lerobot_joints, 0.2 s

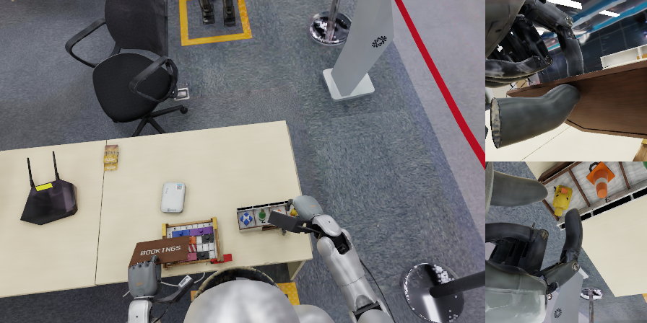R joints -14 -15 20 -101 44 35 20, 413 -175 158, -14 31 -94, 91 42 0, 21, tips -44 150 33, -12 170 84, -19 120 31, -40 123 35, -59 115 34. L joints 30 -1 0 -113 -84 17 -1, 284 270 162, 64 6 -77, -76 -7 -64, 4, tips 45 -121 78, 39 -137 114, 16 -111 61, -1 -116 67, -23 -112 66. Camera 35 -6 1305, 46 -1 -89, -6 -100 -2
{"right_j1.pos": -13.8, "right_j2.pos": -15.0, "right_j3.pos": 19.6, "right_j4.pos": -100.9, "right_j5.pos": 44.3, "right_j6.pos": 34.9, "right_j7.pos": 19.8, "right_grip.pos": 35, "right_thumb_x.pos": -44.1, "right_thumb_y.pos": 149.7, "right_thumb_z.pos": 33.4, "right_index_x.pos": -11.6, "right_index_y.pos": 170.3, "right_index_z.pos": 83.8, "right_middle_x.pos": -19.2, "right_middle_y.pos": 120.3, "right_middle_z.pos": 30.5, "right_ring_x.pos": -39.7, "right_ring_y.pos": 123.0, "right_ring_z.pos": 35.3, "right_little_x.pos": -58.9, "right_little_y.pos": 115.1, "right_little_z.pos": 34.3, "left_j1.pos": 30.0, "left_j2.pos": -1.0, "left_j3.pos": 0.0, "left_j4.pos": -112.7, "left_j5.pos": -84.3, "left_j6.pos": 16.6, "left_j7.pos": -1.2, "left_grip.pos": 5, "left_thumb_x.pos": 45.0, "left_thumb_y.pos": -121.1, "left_thumb_z.pos": 77.9, "left_index_x.pos": 39.3, "left_index_y.pos": -136.9, "left_index_z.pos": 113.7, "left_middle_x.pos": 16.2, "left_middle_y.pos": -110.7, "left_middle_z.pos": 60.7, "left_ring_x.pos": -1.3, "left_ring_y.pos": -115.6, "left_ring_z.pos": 67.1, "left_little_x.pos": -22.6, "left_little_y.pos": -112.3, "left_little_z.pos": 65.9}

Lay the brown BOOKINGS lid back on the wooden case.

{"right_j1.pos": -13.8, "right_j2.pos": -15.0, "right_j3.pos": 19.6, "right_j4.pos": -100.9, "right_j5.pos": 44.3, "right_j6.pos": 34.9, "right_j7.pos": 19.8, "right_grip.pos": 39, "right_thumb_x.pos": -44.0, "right_thumb_y.pos": 149.8, "right_thumb_z.pos": 33.4, "right_index_x.pos": -11.5, "right_index_y.pos": 170.0, "right_index_z.pos": 83.8, "right_middle_x.pos": -19.2, "right_middle_y.pos": 120.3, "right_middle_z.pos": 30.5, "right_ring_x.pos": -39.7, "right_ring_y.pos": 123.0, "right_ring_z.pos": 35.3, "right_little_x.pos": -58.9, "right_little_y.pos": 115.1, "right_little_z.pos": 34.3, "left_j1.pos": 29.3, "left_j2.pos": -2.9, "left_j3.pos": -5.1, "left_j4.pos": -112.6, "left_j5.pos": -89.4, "left_j6.pos": 15.3, "left_j7.pos": 2.4, "left_grip.pos": 0, "left_thumb_x.pos": 44.9, "left_thumb_y.pos": -121.0, "left_thumb_z.pos": 78.3, "left_index_x.pos": 39.3, "left_index_y.pos": -136.9, "left_index_z.pos": 113.7, "left_middle_x.pos": 16.1, "left_middle_y.pos": -110.8, "left_middle_z.pos": 60.6, "left_ring_x.pos": -1.3, "left_ring_y.pos": -115.6, "left_ring_z.pos": 67.1, "left_little_x.pos": -22.6, "left_little_y.pos": -112.3, "left_little_z.pos": 65.9}
